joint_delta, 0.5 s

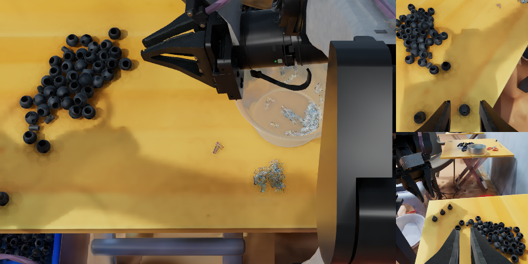R joints 0 86 51 -40 -76 -73, 269 -28 202, 7 97 -23, 100 -7 -2, 9. L joints 43 68 29 -59 52 101, 179 177 98, 46 -64 -62, -81 -59 0, 25. Camera -150 -74 755, 50 0 -87, 0 -100 0

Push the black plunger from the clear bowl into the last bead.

done
